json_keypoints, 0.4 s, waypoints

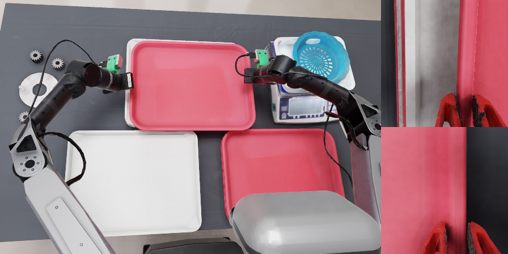R 607 -164 111, 33 -1 -94, -4 -100 0, 11. L 583 275 108, 22 -46 -86, -2 -89 46, 9. Camera 183 206 1010, 27 -14 -95, -7 -99 13
{"right": {"points": [566.9, -163.2, 224.0, 607.7, -149.1, 110.9, 606.5, -179.7, 110.9]}, "left": {"points": [557.0, 329.3, 211.7, 582.5, 261.8, 114.8, 583.2, 287.2, 101.5]}}

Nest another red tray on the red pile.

{"right": {"points": [449.5, -251.4, 281.5, 490.8, -242.7, 168.7, 490.1, -262.7, 168.7]}, "left": {"points": [437.4, 241.6, 269.3, 464.2, 177.6, 170.9, 464.8, 195.3, 161.6]}}
